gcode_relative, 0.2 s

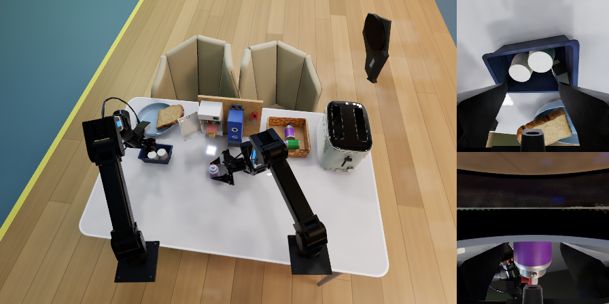R 383 40 44, -7 97 -23, -100 -8 0, 73. L 483 330 102, 18 -26 -95, 38 91 -17, 64. Camera -191 -28 1101, 54 0 -84, -4 -100 -3

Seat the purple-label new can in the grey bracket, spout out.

T1 G91 G1 X0.9 Y-12.1 Z2.4 A-0.1 B0.0 C0.2 S74.0
T2 G91 G1 X0.0 Y0.0 Z0.0 A0.0 B-0.1 C-0.1 S64.2
